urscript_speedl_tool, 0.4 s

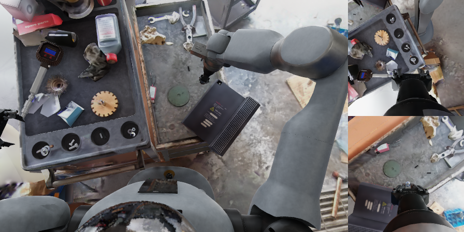R 125 995 415, -8 100 4, 44 0 90, 23. L -474 739 140, 0 100 0, -28 0 -96, 70. Camera 868, 0 97 25, 100 0 0

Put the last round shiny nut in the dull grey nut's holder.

speedl(in_tool([0.050, -0.064, -0.243, 0.02, 0.16, -0.07]), a=5) # right
rq_move(228) # right
speedl(in_tool([0.000, 0.000, 0.000, 0.00, 0.00, 0.00]), a=5) # left
rq_move(79) # left
